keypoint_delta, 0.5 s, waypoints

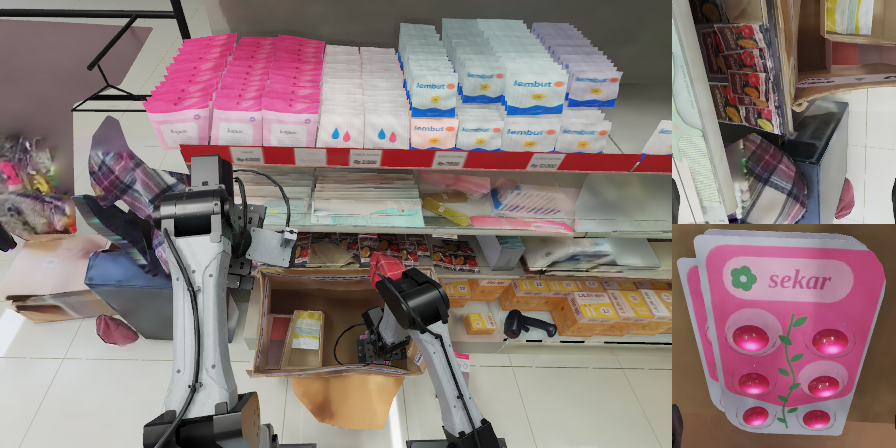R 158 1087 370, 3 98 22, 100 -5 9, 97. L -149 533 367, 8 91 41, -11 42 -90, 98. Camera 1268, 2 77 63, 100 -2 0

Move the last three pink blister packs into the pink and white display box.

R495522509497500504506500502 L500500500500501496501498504
